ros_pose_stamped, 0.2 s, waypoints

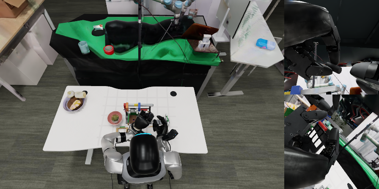R 292 -110 208, 57 52 63, 79 -55 -27, 28, tips -9 70 128, 0 108 126, -44 50 62. L 314 -70 241, 80 -54 -24, 20 63 -75, 11, tips -14 -78 124, -12 -99 123, -52 -47 58. Camera -146 11 1138, 57 -3 -82, -7 -100 -1
right_pose: {position: {x: 0.2917, y: -0.1095, z: 0.2080}, orientation: {x: -0.420, y: -0.080, z: -0.772, w: 0.470}}
right_gripper: {position: 0.0282}
right_thumb: {thumb_x: -0.0085, thumb_y: 0.0696, thumb_z: 0.1275}
right_index: {index_x: -0.0002, index_y: 0.1077, index_z: 0.1259}
right_middle: {middle_x: -0.0437, middle_y: 0.0504, middle_z: 0.0620}
left_pose: {position: {x: 0.3141, y: -0.0704, z: 0.2409}, orientation: {x: -0.113, y: 0.781, z: -0.413, w: 0.456}}
left_gripper: {position: 0.0112}
left_thumb: {thumb_x: -0.0136, thumb_y: -0.0784, thumb_z: 0.1236}
left_index: {index_x: -0.0116, index_y: -0.0988, index_z: 0.1230}
left_middle: {middle_x: -0.0516, middle_y: -0.0473, middle_z: 0.0584}

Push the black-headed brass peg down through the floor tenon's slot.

right_pose: {position: {x: 0.2880, y: -0.1023, z: 0.2067}, orientation: {x: -0.420, y: -0.080, z: -0.767, w: 0.479}}
right_gripper: {position: 0.0251}
right_thumb: {thumb_x: -0.0085, thumb_y: 0.0695, thumb_z: 0.1276}
right_index: {index_x: -0.0002, index_y: 0.1078, index_z: 0.1260}
left_gripper: {position: 0.0000}
left_index: {index_x: -0.0117, index_y: -0.0991, index_z: 0.1231}
